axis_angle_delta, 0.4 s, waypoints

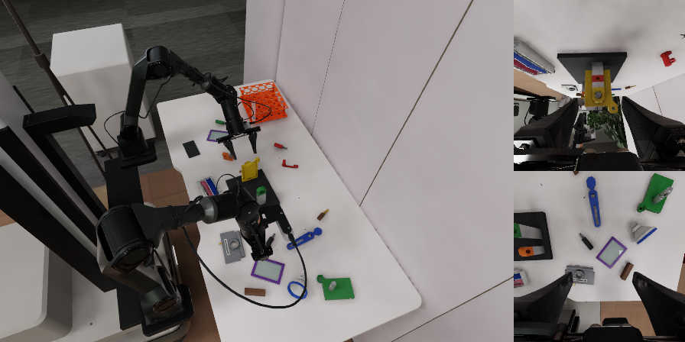R 278 -259 150, 17 0 -98, -1 -100 0, 99. L 364 98 112, 3 -76 -65, 100 3 1, 71. Camera 134 -627 959, 22 58 -78, 93 -36 0

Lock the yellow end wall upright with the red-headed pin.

right position: 0.0 0.0 -0.1
left position: 0.0 0.0 -0.1; rotation: 0.53 -0.35 -0.77 1.1; gripper: 6.8
